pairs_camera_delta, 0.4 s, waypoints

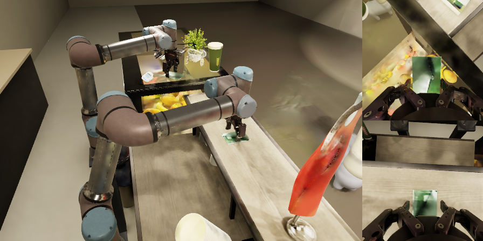R 236 67 1122, -1 82 57, -28 -55 78, 88. L -61 -288 1538, 1 82 58, -51 50 -70, 88. Camera 1019, 1 -82 -58

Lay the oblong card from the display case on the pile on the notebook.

R: position x=+0 y=+0 z=+0 rotation rx=-0.1 ry=+0.0 rz=+0.1 | L: position x=-1 y=+2 z=-1 rotation rx=+0.0 ry=+0.0 rz=-0.1
